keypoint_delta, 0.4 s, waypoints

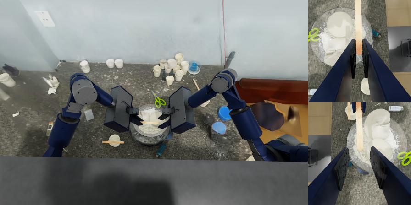R 43 584 275, -50 87 1, 2 0 100, 33. L -55 589 278, 50 86 0, -1 1 -100, 8. Base. Head 0 57. Camera 780, 1 84 54, 100 -2 0

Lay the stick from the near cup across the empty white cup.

R526497474498503518528508522 L462497500497501508497502492 B500500500 E500500
